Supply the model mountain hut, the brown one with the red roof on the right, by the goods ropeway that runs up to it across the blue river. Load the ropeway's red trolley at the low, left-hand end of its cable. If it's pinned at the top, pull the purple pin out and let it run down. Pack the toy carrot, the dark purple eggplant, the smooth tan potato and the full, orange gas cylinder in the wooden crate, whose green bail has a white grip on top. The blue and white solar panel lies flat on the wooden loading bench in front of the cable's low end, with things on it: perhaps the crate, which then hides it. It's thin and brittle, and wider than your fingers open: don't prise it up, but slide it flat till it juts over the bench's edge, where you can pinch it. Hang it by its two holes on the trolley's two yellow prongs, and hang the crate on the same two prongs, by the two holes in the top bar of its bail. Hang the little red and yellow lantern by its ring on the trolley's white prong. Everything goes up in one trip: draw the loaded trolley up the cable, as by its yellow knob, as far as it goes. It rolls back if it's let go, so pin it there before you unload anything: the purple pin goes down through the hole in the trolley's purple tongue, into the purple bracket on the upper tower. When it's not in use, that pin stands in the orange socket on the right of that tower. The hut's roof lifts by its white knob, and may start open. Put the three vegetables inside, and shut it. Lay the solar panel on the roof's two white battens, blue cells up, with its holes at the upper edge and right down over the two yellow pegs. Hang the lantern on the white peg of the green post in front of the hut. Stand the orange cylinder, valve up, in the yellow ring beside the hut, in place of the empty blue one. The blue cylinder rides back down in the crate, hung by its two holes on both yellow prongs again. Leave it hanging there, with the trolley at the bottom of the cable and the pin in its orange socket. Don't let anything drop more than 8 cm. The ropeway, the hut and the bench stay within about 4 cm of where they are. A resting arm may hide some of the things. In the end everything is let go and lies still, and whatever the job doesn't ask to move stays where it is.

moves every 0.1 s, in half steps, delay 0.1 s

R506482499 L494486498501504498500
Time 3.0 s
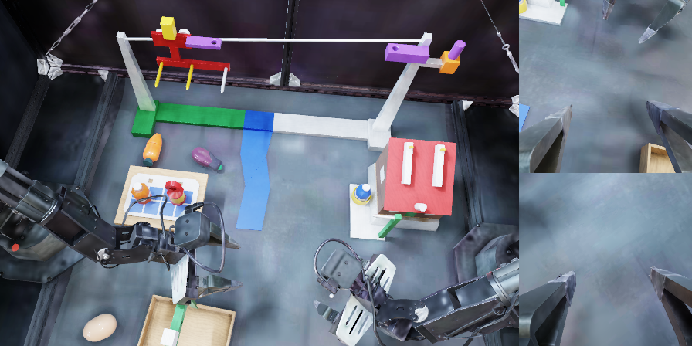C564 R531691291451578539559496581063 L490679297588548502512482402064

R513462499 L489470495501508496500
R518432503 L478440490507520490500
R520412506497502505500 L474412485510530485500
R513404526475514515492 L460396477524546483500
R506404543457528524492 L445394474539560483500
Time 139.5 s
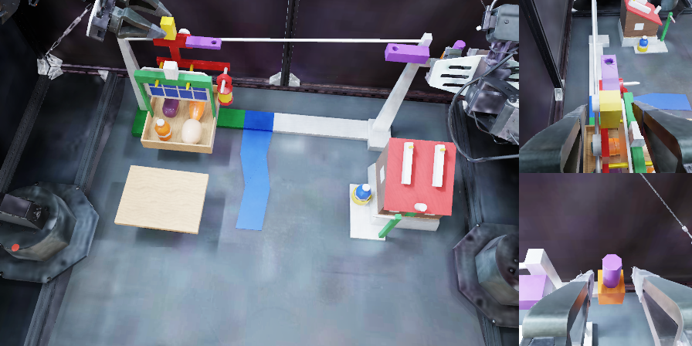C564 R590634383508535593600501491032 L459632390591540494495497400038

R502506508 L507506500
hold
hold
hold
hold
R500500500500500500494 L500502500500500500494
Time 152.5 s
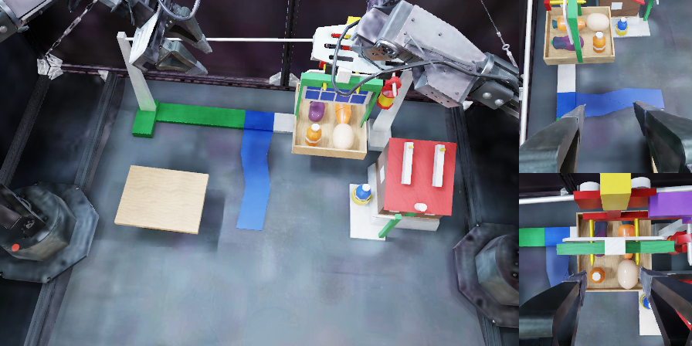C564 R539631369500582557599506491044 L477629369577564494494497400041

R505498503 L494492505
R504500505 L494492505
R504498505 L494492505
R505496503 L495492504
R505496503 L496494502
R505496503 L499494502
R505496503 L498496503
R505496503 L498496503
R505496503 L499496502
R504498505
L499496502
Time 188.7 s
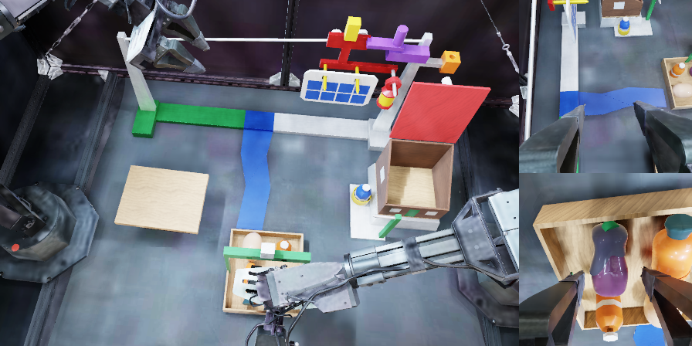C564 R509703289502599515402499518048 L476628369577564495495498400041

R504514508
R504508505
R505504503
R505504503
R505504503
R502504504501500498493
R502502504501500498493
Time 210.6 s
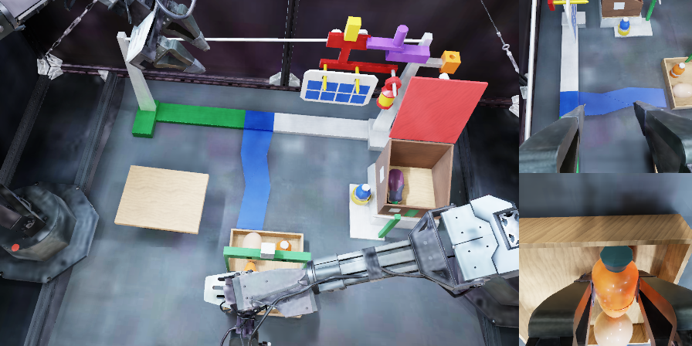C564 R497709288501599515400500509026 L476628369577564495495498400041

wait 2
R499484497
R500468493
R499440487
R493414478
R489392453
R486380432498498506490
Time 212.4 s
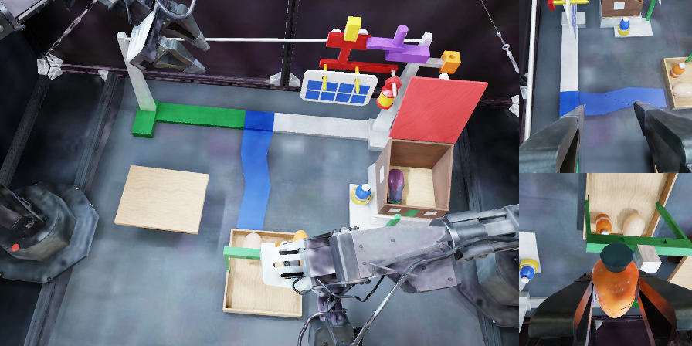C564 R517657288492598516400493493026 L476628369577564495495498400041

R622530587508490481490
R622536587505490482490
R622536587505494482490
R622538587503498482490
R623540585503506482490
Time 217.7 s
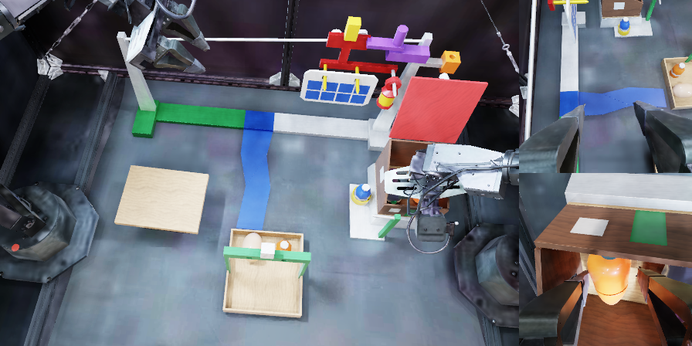C564 R585697335526596513404525511040 L476628369577564495495498400041

R497434501
R494414501
R488406499
R482404497
R444422486506520516505
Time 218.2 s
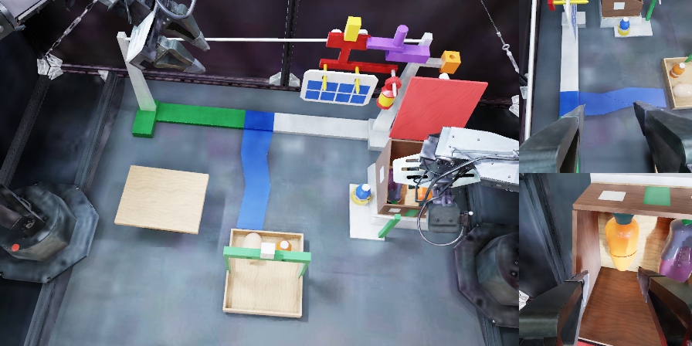C564 R586682335529595512405527512040 L476628369577564495495498400041

R409440476511540530505
R386460467512564535508
R382470467510580534505
R388478469506588531506
R397480470504592529500
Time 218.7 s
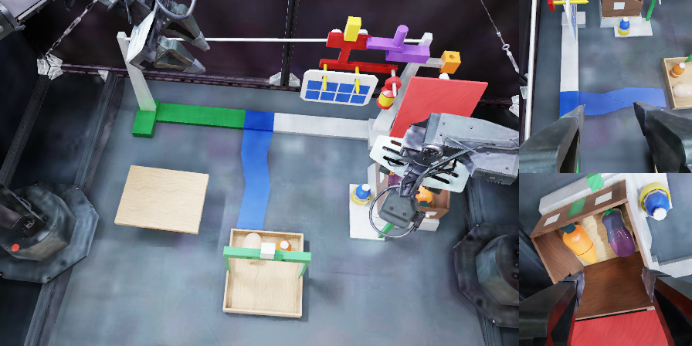C564 R566672332515598512417506555050 L476628369577564495495498400041

R406484474501594527506
R411486475498594523500
R415492475496594519505
R416494474495596518500
R416496474494596515500
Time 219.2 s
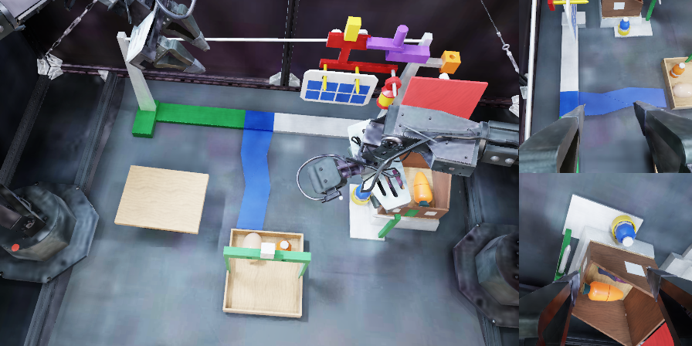C564 R549670329506600507472495596057 L476628369577564495495498400041

R416498474494596513500
R418500475493596510500
R418502475492596509500
R416506474491596506500
R414508472489596502500
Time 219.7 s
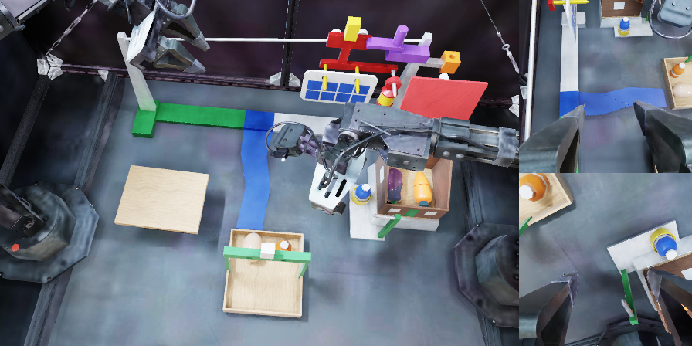C564 R534672327502600500549499587058 L476628369577564495495498400041

R410514469488596499500
R406516471488596499500
R395520466490594498500
R386522465490594498500
R393530465490574500500
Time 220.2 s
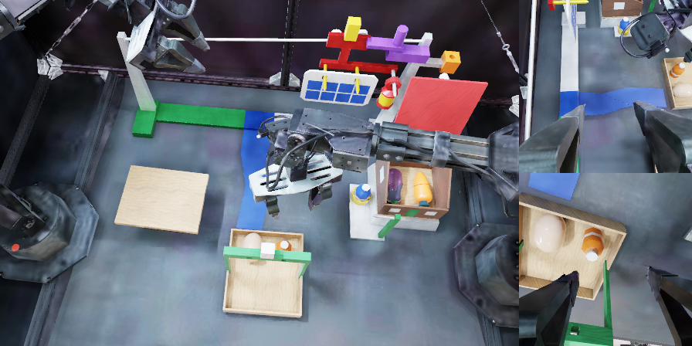C564 R516680322502599490598499518058 L476628369577564495495498400041

R403536464491554503500
R434530472495528504500
R462526478499510504500
R479506488501502506500
R484492491501500506500
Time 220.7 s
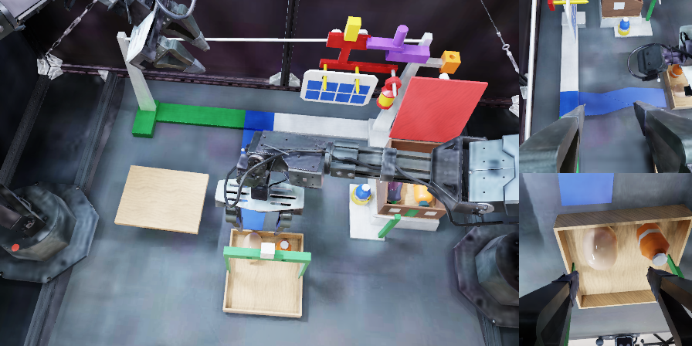C564 R504690316502599484599496487058 L476628369577564495495498400041

R489484495501500506500
R489480495500500507500
R489480495500500507500
R489480495502500508500
R492480497503500507500
R492480497
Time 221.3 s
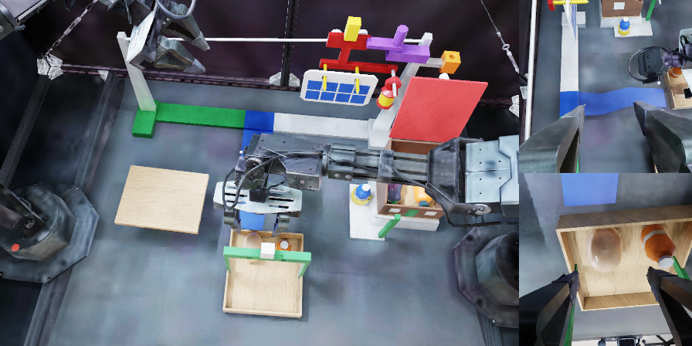C564 R503691316501599484599497486058 L476628369577564495495498400041

R493480495
R493480495
R493478495
R493480495
R493480495
R493480495
R493478495
R493478495
R493478495
R493480495
R495480497
R496484499
R496484499
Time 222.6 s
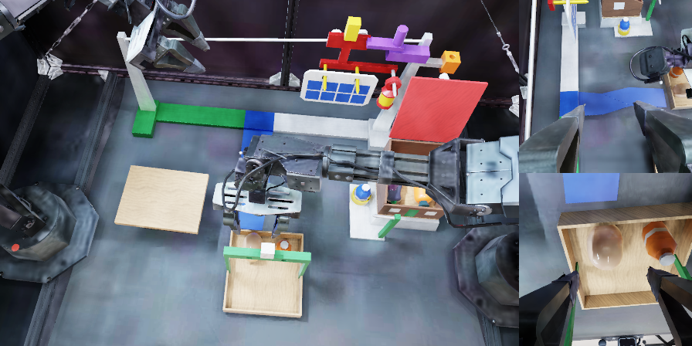C564 R502691315501599485599497486058 L476628369577564495495498400041

R496484499
R496486499
R496484499
R496486499
R493502495
R492518490501498503500
R493538485
R496556485
R500568483
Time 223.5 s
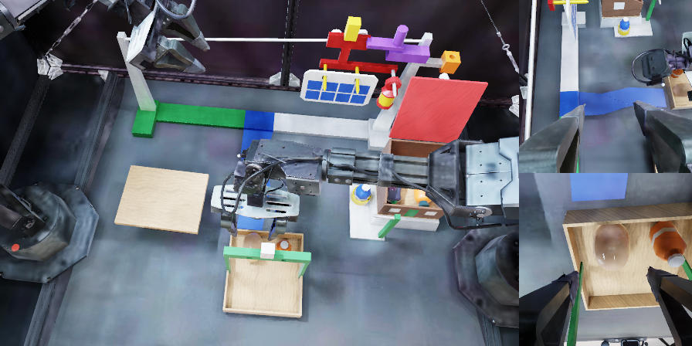C564 R501693314498599486599500487058 L476628369577564495495498400041

R501566484
R502558487
R502552490
R503538492
R503524495
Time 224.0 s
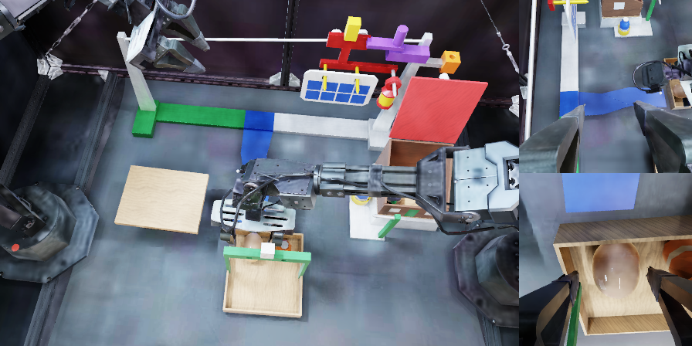C564 R500704312498599486599500486058 L476628369577564495495498400041

R505516496
R505512496
R505512496
R503510495
R502510497498496499493
R502510497498496499493
R503506499498498499486
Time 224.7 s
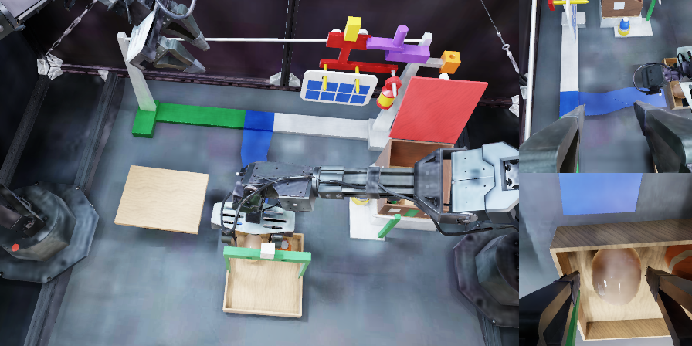C564 R500705312498599485599500487054 L476628369577564495495498400041

R503506499498500499486
R503506499501500498486
R503506502501500498486
R503506499498500499486
R503506499500500500486
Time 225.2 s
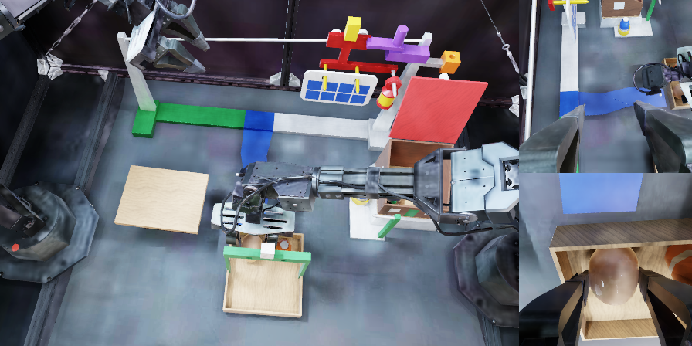C564 R500705311498599485599500488039 L476628369577564495495498400041

R504506501499500497493
R503506499500500500493
R503506499498500499493
R503506499
R502506501
R504506501
R502506501
R502506501
R502506501
R502506501
R502506501
R504508501
R502506501
R502506501
R503506502
R503506502
R503506502
R502506501
R503508502
R502506501
R502506501
R503506499
R502506501
R503506502
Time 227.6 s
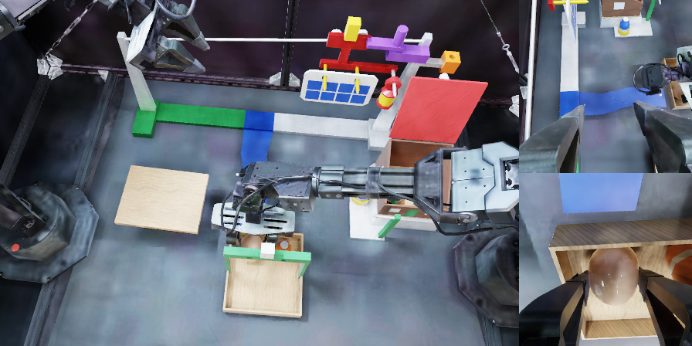C564 R500705311498599485599500488038 L476628369577564495495498400041

R503506502
R504488505
R503470507
R502440511
R496414517
R509400528504494508490
R524392536506486512490
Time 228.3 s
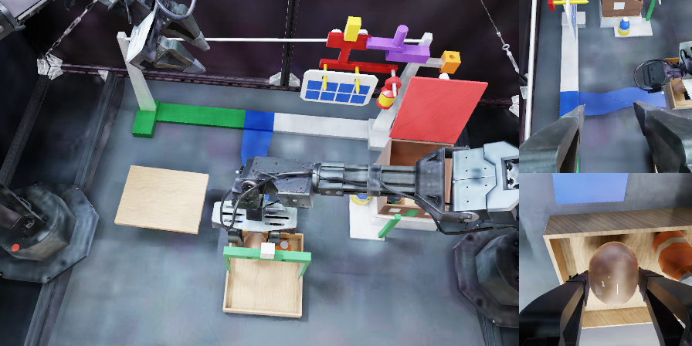C564 R502701311502599483599496489038 L476628369577564495495498400041

R557408547509460516490
R587430553510436514490
R596444552513420516490
R592452549513414516490
R582458543513412516490
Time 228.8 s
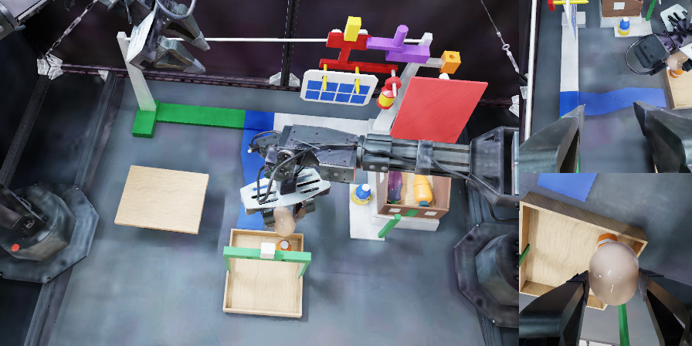C564 R516686320500599489594504534038 L476628369577564495495498400041

R578462539514410515490
R571464537514410515490
R570466536515410513490
R567468537514410512490
R565470536515410510490
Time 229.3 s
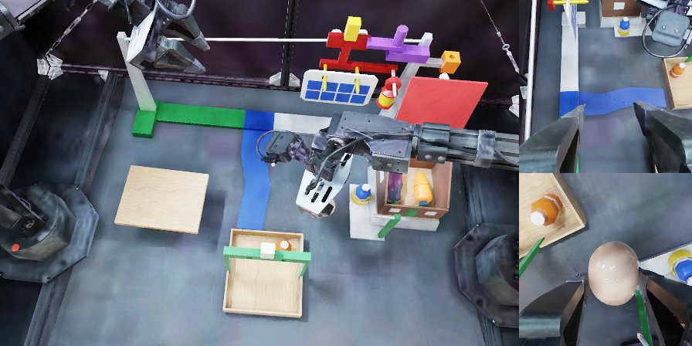C564 R530680327496600496545505589038 L476628369577564495495498400041

R565470536516412509490
R564472534517412507490
R564474534517410504490
R567476534518410503490
R568476535519412501490
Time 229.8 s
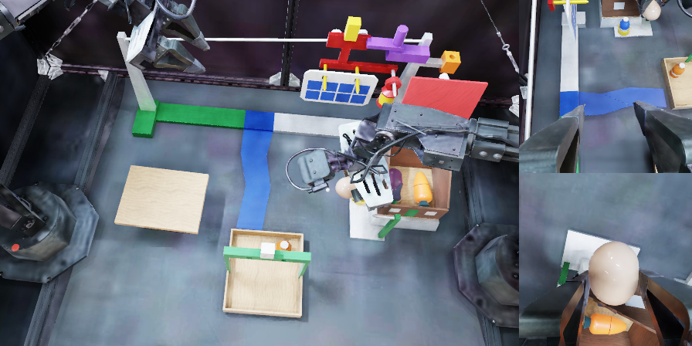C564 R543675331493600502472496596038 L476628369577564495495498400041

R571476535520412499490
R574480537519412496490
R579482537522412493490
R590494543521414488490
R600504545520416482490
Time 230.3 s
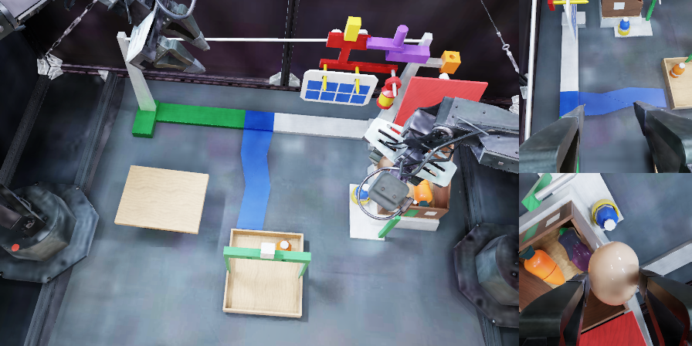C564 R560670336491599511414487550038 L476628369577564495495498400041

R599532544512438476490
R590554538505456472490
R557568523499480480490
R528570512498494492490
R511564505
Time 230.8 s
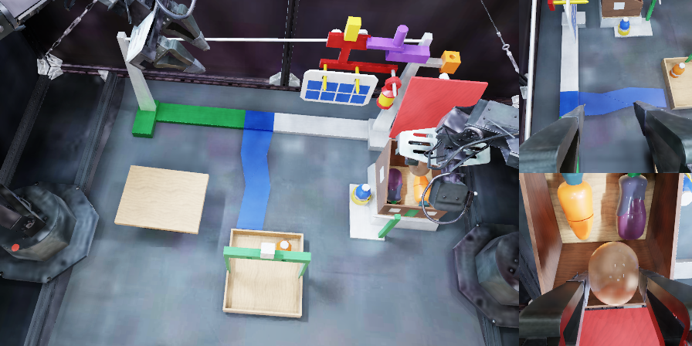C564 R578677343500599516401498512038 L476628369577564495495498400041

R506558502
R504550501
R504546501
R504532501
R504520501
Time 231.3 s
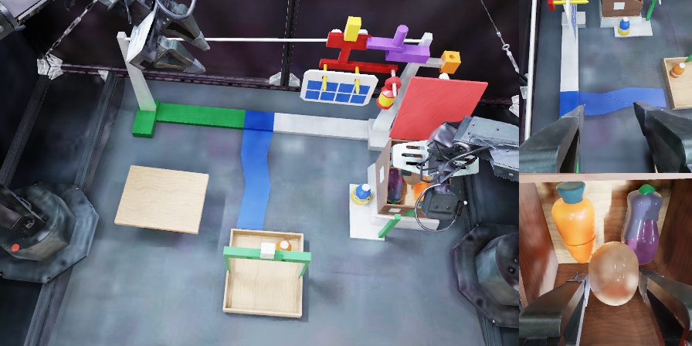C564 R578688343500599516401498510038 L476628369577564495495498400041

R504512501498502496515
R504510501498502496515
R504508501498502496511
R504506501
R503506502
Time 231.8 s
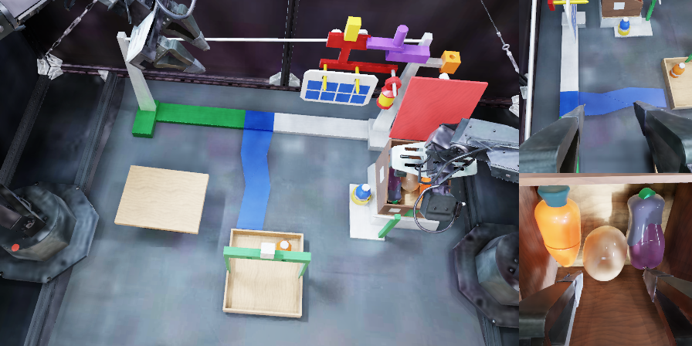C564 R579689343500599516400499510051 L476628369577564495495498400041

R503506502
R502506501
R502506501
R502506501
R503506502
R503506502
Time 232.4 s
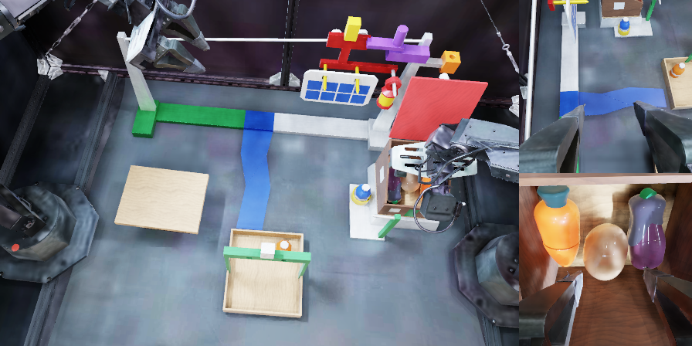C564 R579690343501599516400499510051 L476628369577564495495498400041

R502504501
R502504501
R502504501
R502504501
hold
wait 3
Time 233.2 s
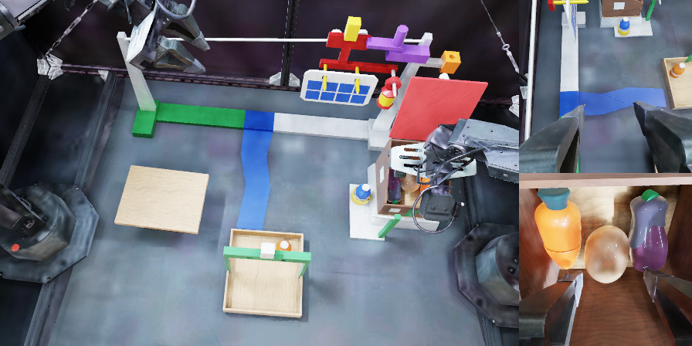C564 R579690343502599515401500510051 L476628369577564495495498400041

hold
R499480502
R501464503
R499436502
R498418503
R497406508503500507500
R496400512505500511500
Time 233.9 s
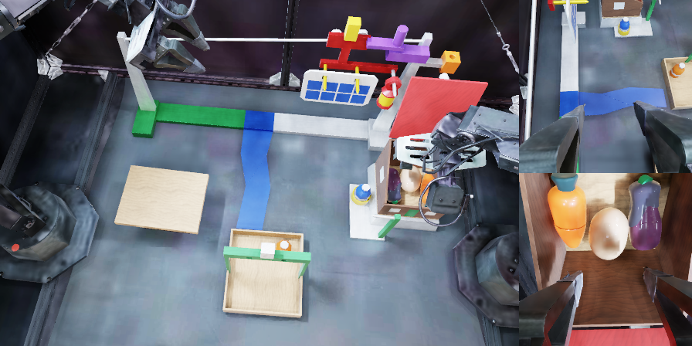C564 R580682343503599515401501511051 L476628369577564495495498400041

R500384522500502510496
R499370529497504508500
R502368533489504505493
R501372530484500501495
R501384530480496501494
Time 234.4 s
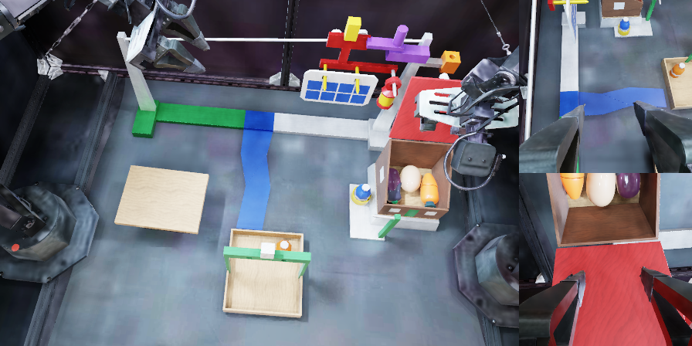C564 R580658348499599514401497514046 L476628369577564495495498400041

R502390528478496500500
R502398533478494500495
R501404534480492501500
R503426548482494502500
R506442562482496502500
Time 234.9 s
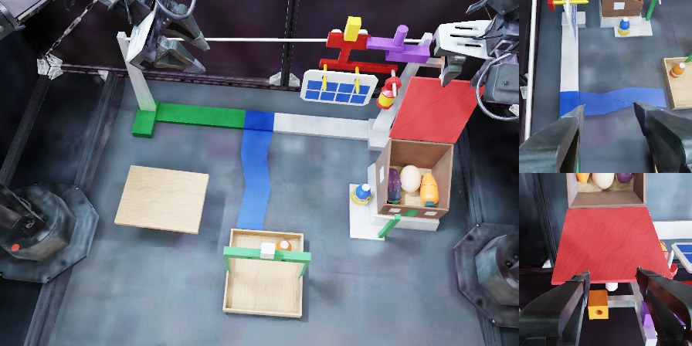C564 R580633357500600496401501511039 L476628369577564495495498400041

R506480562486500503500
R506510555489502502500
R500524532
R499524512
R497514501
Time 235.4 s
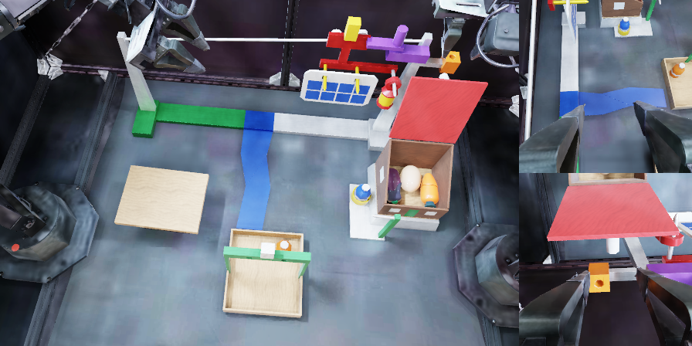C564 R582632368500599487401501513038 L476628369577564495495498400041

R498506496
R499500494
R500498493
R500498493
R499496494
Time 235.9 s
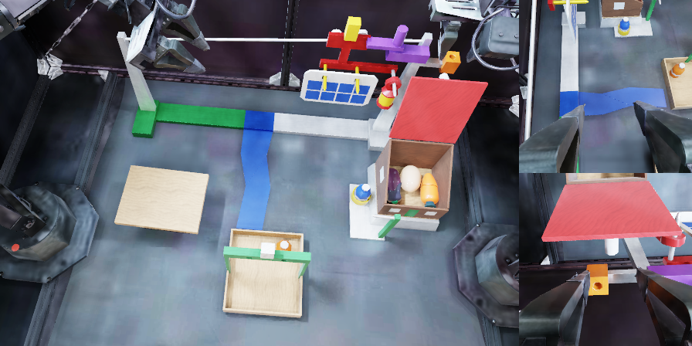C564 R582633369500599487401501512038 L476628369577564495495498400041

R499496494
R499496494
R499496494
R499496494
R501496496
R501496496
R501496496
R502496497
R501494498
R502494497
R501496498
R501496498
R502494497
R501494498
R501496498
R501494498
R502494497
R502496497
R501496498
R501512496502500501494
R499526494502500501494
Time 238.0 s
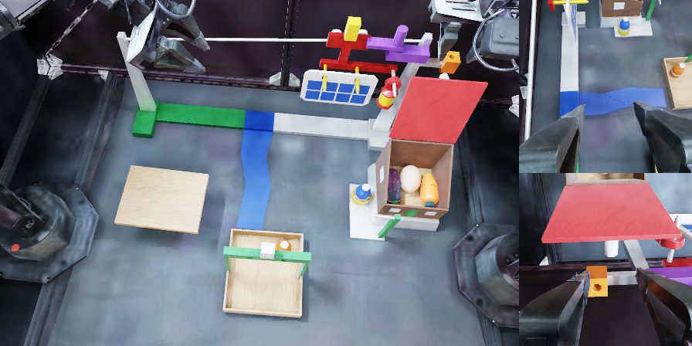C564 R582634368499599487401501511037 L476628369577564495495498400041

R497542493502500501495
R498550492
R497548493
R497542493
R497524493
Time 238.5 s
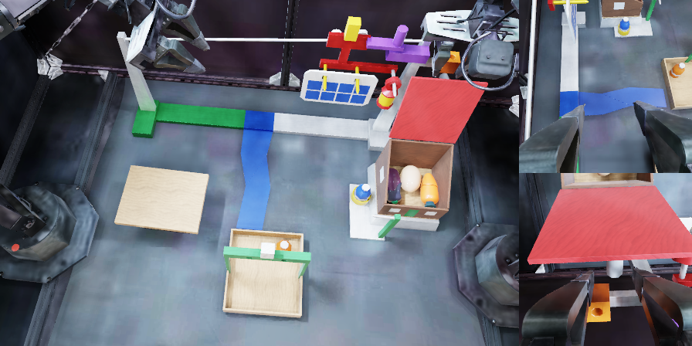C564 R582644368499599487401501512032 L476628369577564495495498400041

R496510495
R496500495
R496496495
R496496495
R496496495
R498496496500500500494
R498496496502500501494
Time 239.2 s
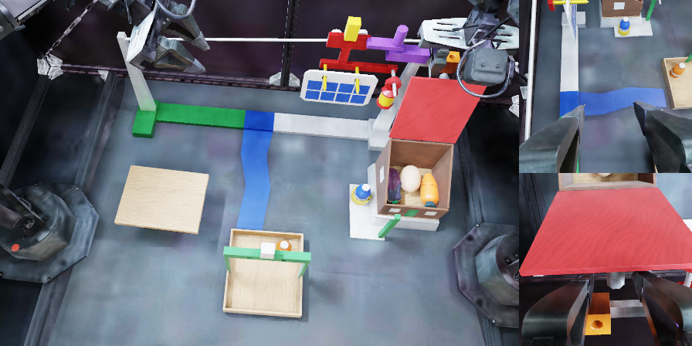C564 R582646367499599487401500512031 L476628369577564495495498400041

R498496496502500501488
R496496495500498500488
R496498495500498500488
R498496496500500500490
R498496496500500500492
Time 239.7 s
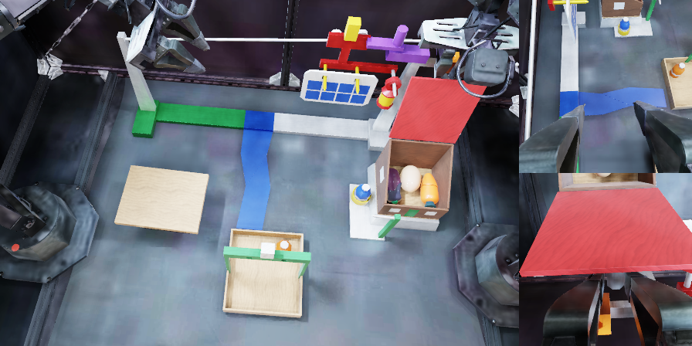C564 R582646367499599487401500512013 L476628369577564495495498400041

R499496497501500498493
R499498497501500498495
R499496497501500498495
R498498496500500500504
R498496496
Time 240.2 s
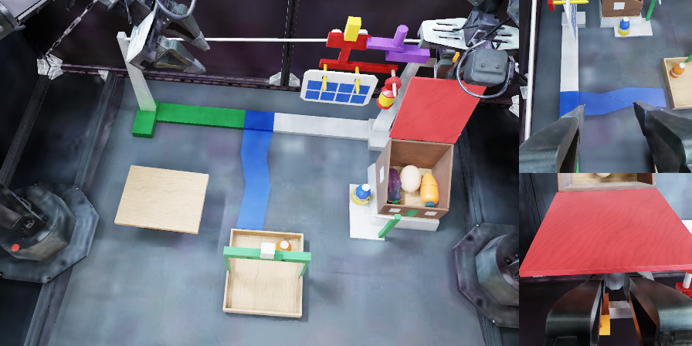C564 R581646367499599487401500512012 L476628369577564495495498400041

hold
hold
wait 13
R497492486504500501500
R496486468507500500500
R495484441508500498500
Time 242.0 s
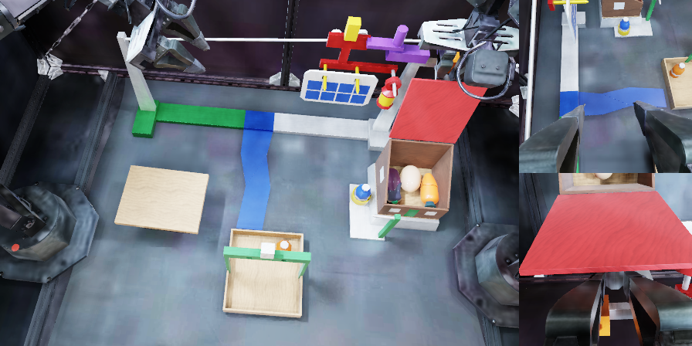C564 R581645365499599488401501512012 L476628369577564495495498400041

R492484424510498500500
R490492413510498500500
R489502410512498501500
R489516410513496499500
R489526410511496498500
